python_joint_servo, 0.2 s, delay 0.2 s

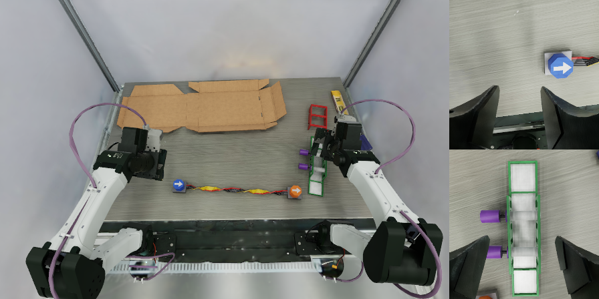R joints -4 66 42 -22 7 8, 303 -341 111, 68 -18 -71, -25 -97 0, 80. L joints -9 60 50 -52 0 2, 221 275 125, 45 -7 -89, -17 -99 -1, 51. Camera -112 24 853, 50 1 -87, -1 -100 -2
right.servo_j([-0.076, 1.145, 0.725, -0.378, 0.124, 0.139])
right.gripper.move(0.080)
left.servo_j([-0.162, 1.040, 0.870, -0.912, -0.006, 0.028])
left.gripper.move(0.051)

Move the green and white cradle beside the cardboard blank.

right.servo_j([-0.088, 1.217, 0.582, -0.169, 0.105, 0.117])
right.gripper.move(0.077)
left.gripper.move(0.050)
